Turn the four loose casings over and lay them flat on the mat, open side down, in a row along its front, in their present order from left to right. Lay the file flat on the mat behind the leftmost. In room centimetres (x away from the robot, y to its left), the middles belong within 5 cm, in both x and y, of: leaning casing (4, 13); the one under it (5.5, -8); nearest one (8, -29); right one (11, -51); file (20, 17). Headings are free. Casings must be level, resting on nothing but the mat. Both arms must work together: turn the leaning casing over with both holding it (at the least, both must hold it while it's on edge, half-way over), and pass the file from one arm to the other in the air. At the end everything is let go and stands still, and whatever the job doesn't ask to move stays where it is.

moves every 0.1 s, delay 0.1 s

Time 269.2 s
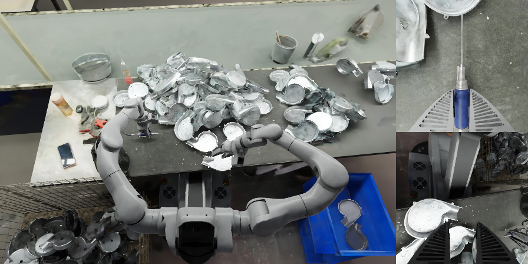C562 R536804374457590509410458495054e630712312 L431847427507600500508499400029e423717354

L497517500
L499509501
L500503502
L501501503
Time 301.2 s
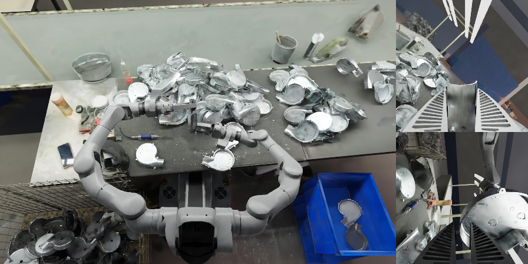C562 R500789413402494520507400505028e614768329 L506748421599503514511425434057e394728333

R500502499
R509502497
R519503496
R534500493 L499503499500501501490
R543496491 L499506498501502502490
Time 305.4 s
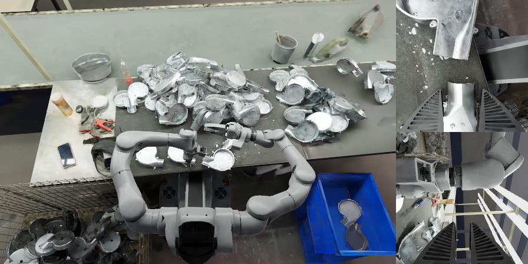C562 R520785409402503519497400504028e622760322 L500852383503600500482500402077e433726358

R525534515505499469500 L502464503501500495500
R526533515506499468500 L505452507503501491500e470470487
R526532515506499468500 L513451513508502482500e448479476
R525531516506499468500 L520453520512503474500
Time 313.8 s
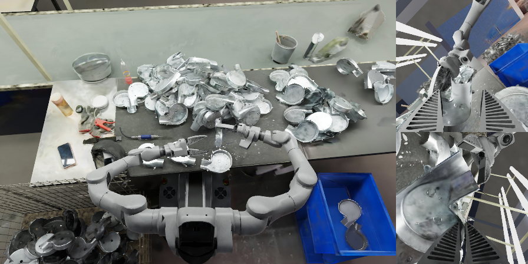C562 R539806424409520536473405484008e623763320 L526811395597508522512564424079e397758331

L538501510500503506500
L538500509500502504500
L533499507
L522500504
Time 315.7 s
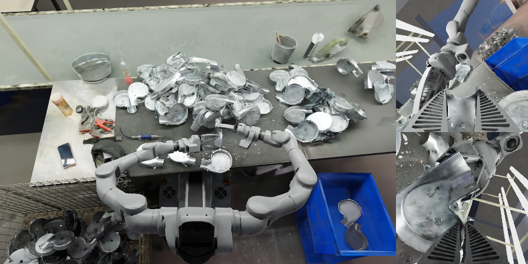C562 R539806424409521536472405484008e623763320 L543812400597515520506564423058e404759337

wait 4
R500500500500500499523
R500500500500500499523
R500501500500500500519
R500502499
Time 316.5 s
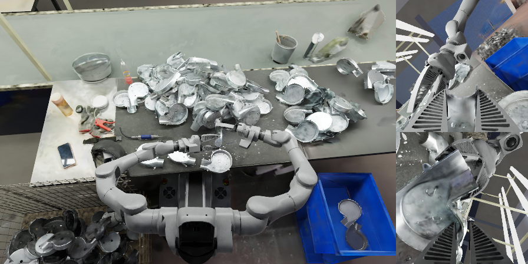C562 R539805424409520536472405484028e623762320 L543812399597515520506564423058e404759337

R500502499
R500502498
R500502498
R508500495
R518498492
R529488491 L500501500501501500490
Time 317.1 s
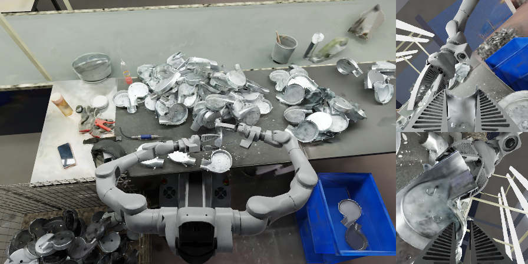C562 R542805423409520536473405484028e624761319 L543812399597515520506564423058e404759337

R536477493 L501502499503502501490
R526465504 L504507497511509505490
R513459512 L505511496518514509490
R502460515 L507513497523517511490
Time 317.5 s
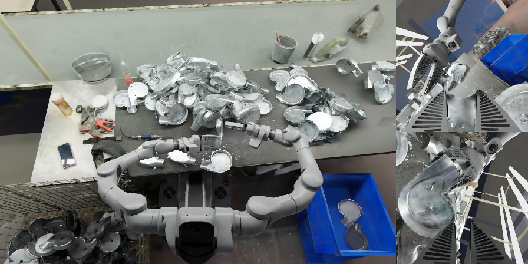C562 R551794423409521536472405484028e626757319 L543816399597520512494574433058e408759340

R496464516 L509514496525519511490
R495475512e493496514 L510514496526521512490
R496482507 L510514496526521512490
R497495501 L513511499526520512490e533488521
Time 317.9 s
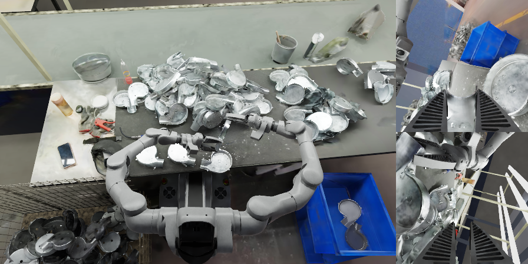C562 R550784428409521536472405484028e624755323 L545824397593536495465588469058e419755349

R499499500 L515511501526520512490e534486519
R499498500 L519510504525520513490
R499498500 L521508508525520514490
R499497500 L524505512525520514490
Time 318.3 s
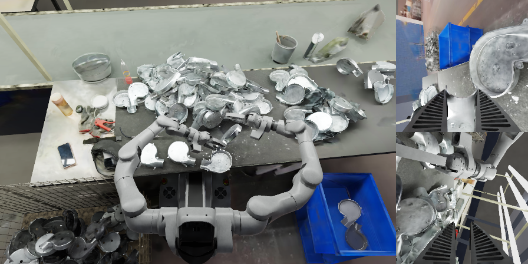C562 R550784428409521536472405484028e624755323 L549830398583554488446584508058e431749355

R499498500 L525506512525520515490
R500498500 L526505512525519515490
L526505512526519514490
L526506514526519514490
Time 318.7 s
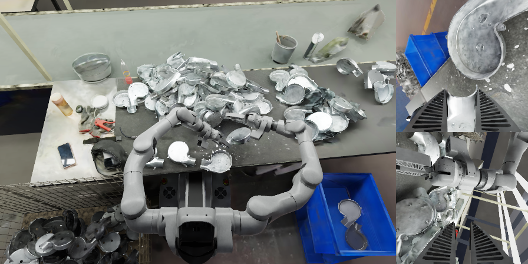C562 R550784428409521536472405484028e624755323 L557835403566575491438561550058e450737360

Re501494502 L526505514525520515490e553473495
Re501494502 L526505514525519515490e553476491
R501496502 L527506514525519514490
L523511512522516512490
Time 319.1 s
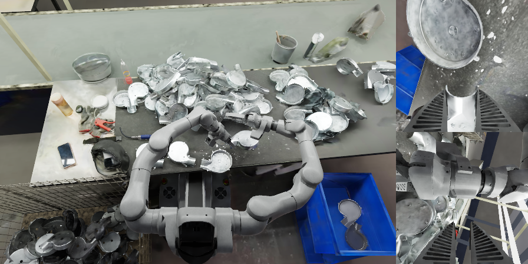C562 R550782428409520536473405484028e624754324 L565840410544589507448519583057e470729358

R501504500 L520515508518513509490
R501502500 L510522504511508505490
L504526500505504502490
L500523499
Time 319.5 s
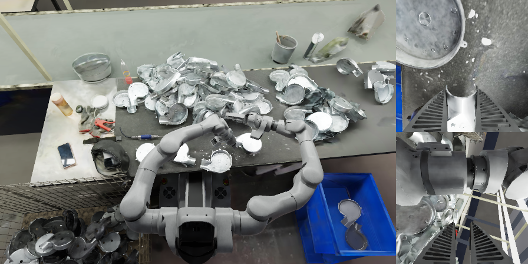C562 R550783428409521536472405484028e624754323 L569847412538591517458501591057e479729355

L500516500
L500507501
L501503501
hold
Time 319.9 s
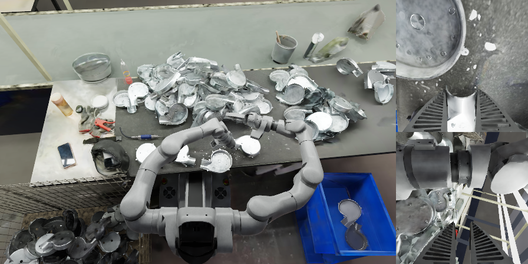C562 R550783428409521536472405484028e624753323 L569852412538591517458500591057e480732354

hold
hold
hold
hold
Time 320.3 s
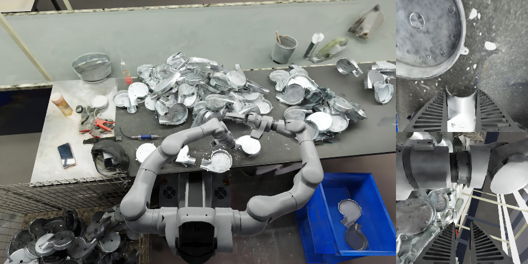C562 R550783428409521536472405484028e624753323 L569852412538591517458500591057e480732354

hold
hold
R497499498500499499540 L500500500500500500525
R494498496501497499540 L500500500500500500525
R488495492503495498535 L497491499500500500524
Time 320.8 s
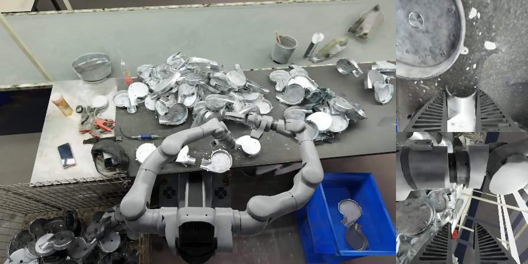C562 R549782427409521535472405483063e624753323 L569852412538591517458500591076e479731355

R482493488504494497517 L495483498500500500505
R479490486506493497508 L487471490499500501500
R481491487506493496500 L481463482
R480489487506492497500 L475469469500501503500
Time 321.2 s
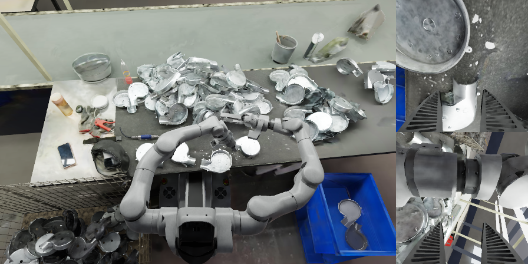C562 R542780423407522528471407476078e625752324 L568844408538591517459501591081e473728357

R480488487506492497500 L471479460500502504500
R478489486506492497500 L470488450499503504500
R478489486506493497500 L469492446498503503500
R479489487507493497500 L469495443498503504500
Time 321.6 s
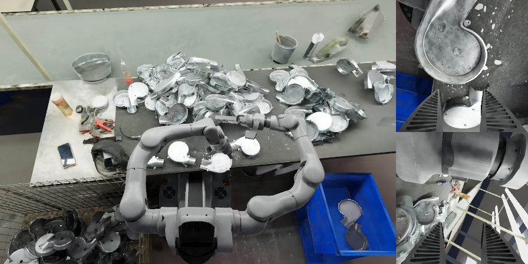C562 R534776417405523520471411466078e624750325 L559836391535592515462500592081e458725360

R480490488507493496500 L470495443499503504500
R481490488506493497500 L477499452499503503500
R482491489505493497500 L482504462499502502500
R485493491504494498500 L491512477
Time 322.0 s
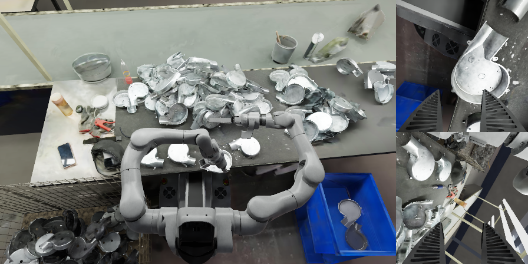C562 R527772412404526513471415456078e624749327 L549835370532594512465500594081e448725360

R487493492504495498500 L499517488
R491496494503497498500 L502516496
R495497497 L503513499
R498499499 L501507500
